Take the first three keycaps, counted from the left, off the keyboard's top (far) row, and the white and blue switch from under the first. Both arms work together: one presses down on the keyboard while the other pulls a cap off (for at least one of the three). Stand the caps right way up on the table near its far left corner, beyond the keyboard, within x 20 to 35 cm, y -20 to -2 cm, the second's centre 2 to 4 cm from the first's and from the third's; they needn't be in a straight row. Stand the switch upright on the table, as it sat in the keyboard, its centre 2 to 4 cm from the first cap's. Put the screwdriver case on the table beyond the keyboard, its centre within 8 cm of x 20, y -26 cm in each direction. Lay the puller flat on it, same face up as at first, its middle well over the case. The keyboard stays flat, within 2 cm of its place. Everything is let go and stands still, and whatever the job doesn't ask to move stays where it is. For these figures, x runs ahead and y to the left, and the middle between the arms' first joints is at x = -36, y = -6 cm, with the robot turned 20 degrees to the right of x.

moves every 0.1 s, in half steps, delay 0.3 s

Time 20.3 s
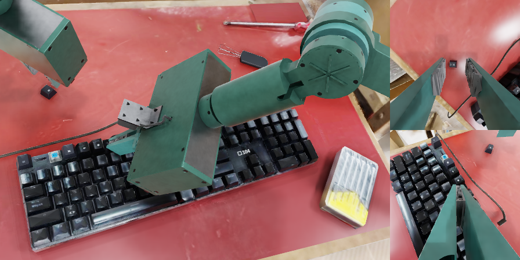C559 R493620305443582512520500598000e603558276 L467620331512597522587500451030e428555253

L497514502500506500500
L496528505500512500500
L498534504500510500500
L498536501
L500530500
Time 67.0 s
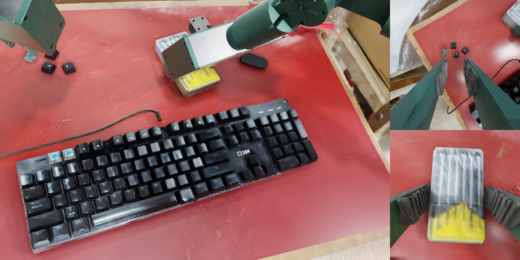C559 R520629352477588541587499550080e599548288 L461608336512592537595500470025e423558248

R511420502493518505500
R525444507482544513500
R537480511472572519500e496492508
R541496510469578522500
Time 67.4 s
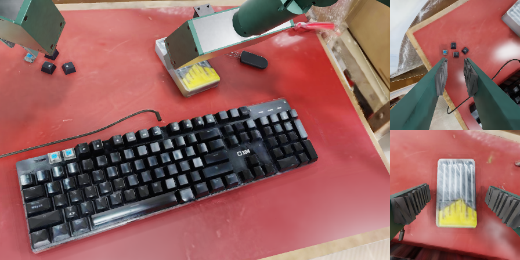C559 R521617352478589541590502544080e599548289 L461608336512592537595500470025e423558248

R540496511472576522500
R541496513470578521500
R541496510469578522500
R541496510470576523500
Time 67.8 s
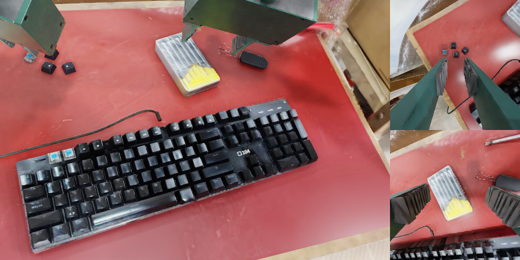C559 R529615354483594531596522485080e599547290 L461608336512592537595500470025e423558248

R540498509470576521500
R538496510470578521500
R540496511470578523500e517506510
R540498511470576523500e521510510
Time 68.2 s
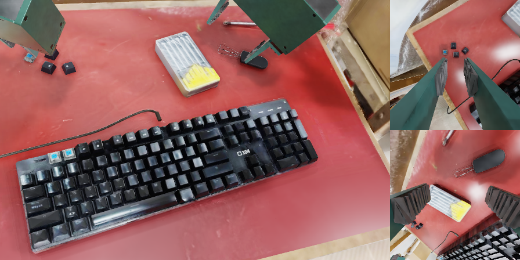C559 R538614356483597519565526429080e599547291 L461608336512592537595500470025e423558248

R541496510469576522500
R536496509472570519500
R531500510475562517500
R518514505485536510500
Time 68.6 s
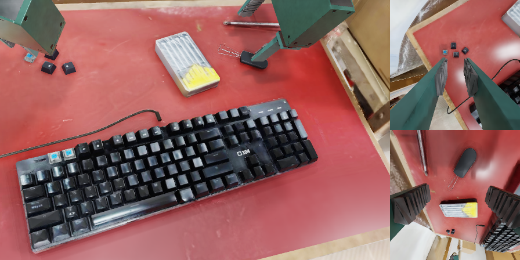C559 R547613359474596509509512401080e601548292 L461608336512592537595500470025e423558248

R506524501495512503500
R500514500
Re509504503
Re509504503
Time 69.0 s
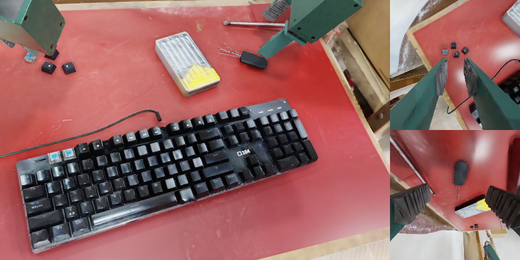C559 R552616360469595507479501402080e603550291 L461608336512592537595500470025e423558248

hold
hold
hold
R499508498500502500460
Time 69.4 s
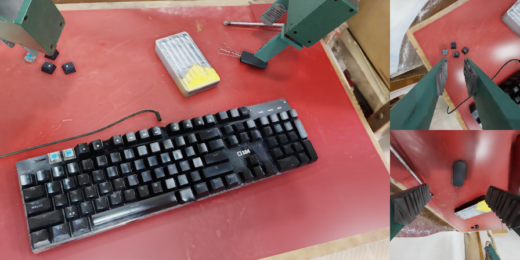C559 R551616360468595507478500402080e603550291 L461608336512592537595500470025e423558248

R497514500500504500460
R497518500500504500465
R497522500500504500477
R498524497500504500488
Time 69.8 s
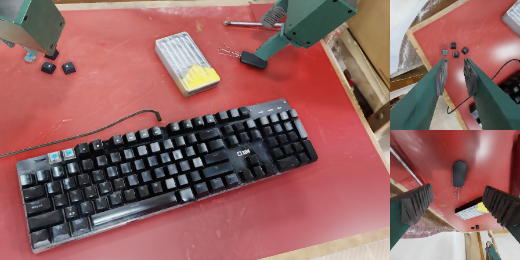C559 R551617360468595507477500403065e603551291 L461608336512592537595500470025e423558248

R498524497500504500495
R497526500
R498528501e515504507
R500526500e516504509
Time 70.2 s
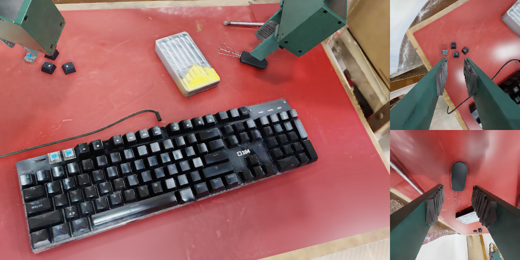C559 R551623360469595509474500403038e604551290 L461608336512592537595500470025e423558248

R503522500
R500510500
hold
hold
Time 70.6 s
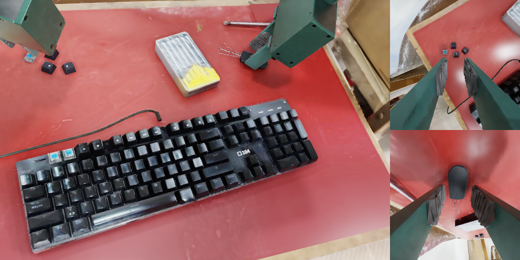C559 R551628360469595508474500404037e605552291 L461608336512592537595500470025e423558248

hold
R501500502500500500493
R501500504500500500493
R500500503500500500486
R500500500500500500486
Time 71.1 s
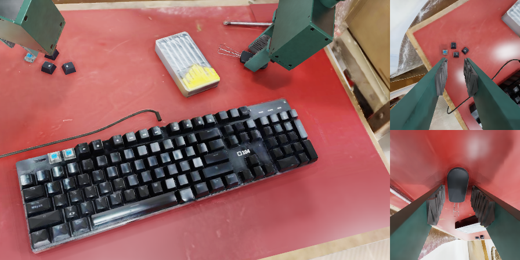C559 R551629359469595508474500404033e605552291 L461608336512592537595500470025e423558248

R500500500500500500486
R500500500500500500493
R500488500500500500493
R500476500500500500493
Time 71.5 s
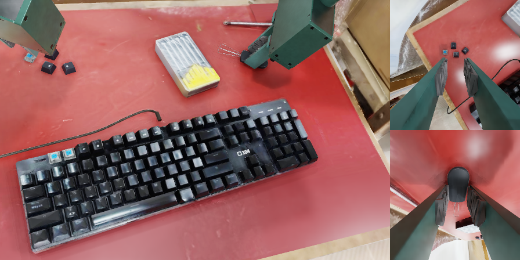C559 R551629360469595508474500404026e605552291 L461608336512592537595500470025e423558248

R496450498
R492428496
R449446479500508500490
R410472462501516502490
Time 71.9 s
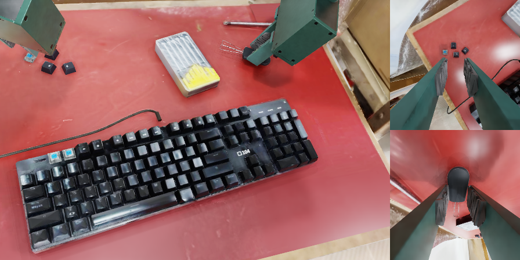C559 R551623360469595508474500404026e604551290 L461608336512592537595500470025e423558248

R396488455501516502490
R392496453500514500490e454472483
R428522467500510500490e480482499
R463546485
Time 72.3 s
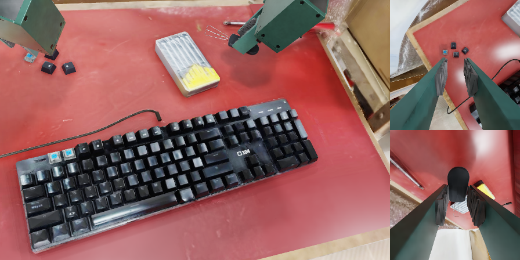C559 R535615354469594512464500407026e597549287 L461608336512592537595500470025e423558248

R485544493
R496528498
R500514500
Re508502509
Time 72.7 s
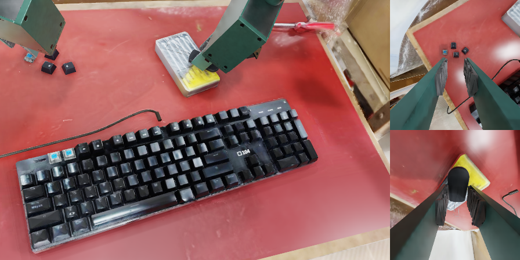C559 R524623348470595512461499408026e593546285 L461608336512592537595500470025e423558248

Re508500509
hold
hold
hold
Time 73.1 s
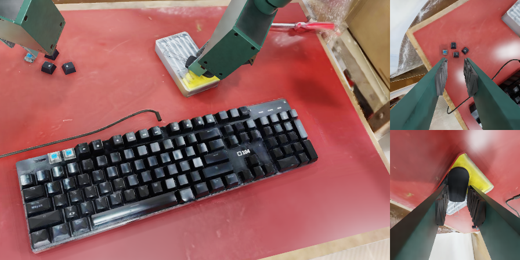C559 R524624348470594513460500408026e593546286 L461608336512592537595500470025e423558248

R500500500500502500519
R500500500500502500519
R500500500500500500512
hold
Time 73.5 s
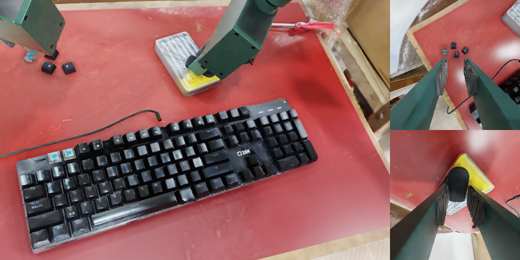C559 R524624349470594513460500408029e593546286 L461608336512592537595500470025e423558248

hold
hold
hold
R504494499
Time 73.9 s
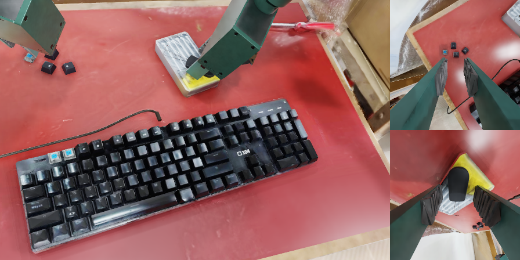C559 R524624349470594513460500409044e594546286 L461608336512592537595500470025e423558248

R508488497
R517472493
R526458489e525524494
R528444488e530524498
R528436488
R519452492
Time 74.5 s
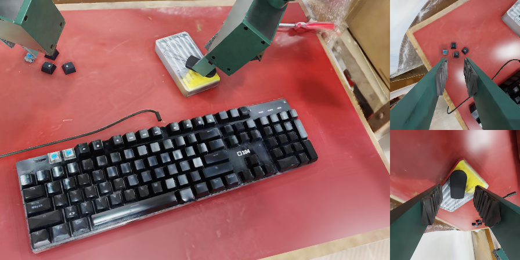C559 R528618347470594513460500409044e595549284 L461608336512592537595500470025e423558248

R512470496
R508488497
hold
hold
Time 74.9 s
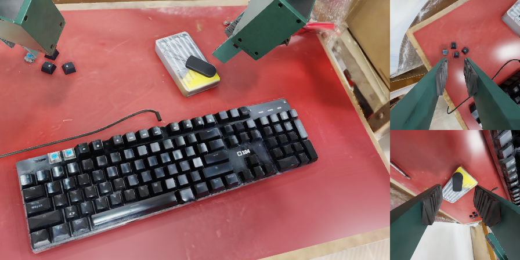C559 R532608345470594514460500408044e599552284 L461608336512592537595500470025e423558248

hold
hold
hold
hold
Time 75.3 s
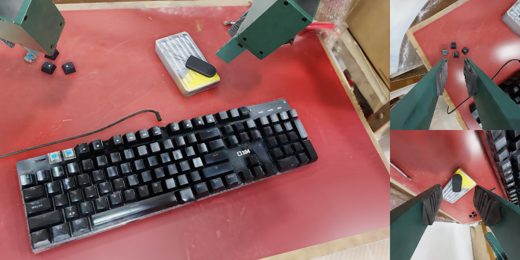C559 R532607345470594513460500408044e599552284 L461608336512592537595500470025e423558248

hold
hold
hold
hold
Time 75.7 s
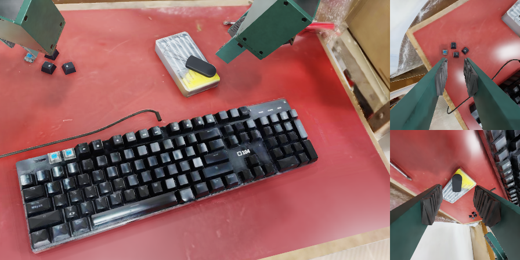C559 R532607345470594513460500409044e599552284 L461608336512592537595500470025e423558248

hold
hold
hold
hold
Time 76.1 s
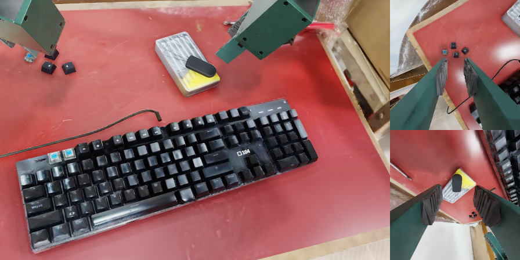C559 R532607345470594513460500409044e599552284 L461608336512592537595500470025e423558248

done
